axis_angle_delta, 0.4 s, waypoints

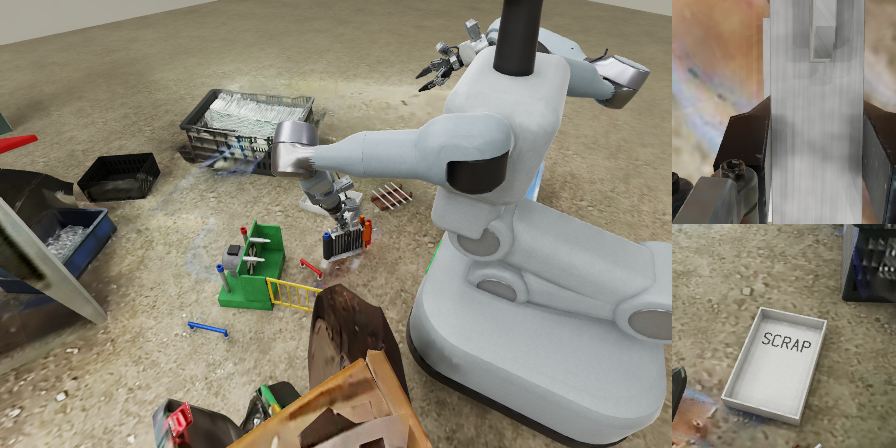R 303 -437 543, 74 33 -58, 42 -91 1, 101. L 363 -40 131, -21 -27 -94, -78 63 0, 29. Camera -36 773 1090, 34 -62 -71, -88 -48 0

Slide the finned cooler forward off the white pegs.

left position: -0.3 -0.3 -0.9; rotation: -0.10 0.23 -0.97 0.3; gripper: 0.0
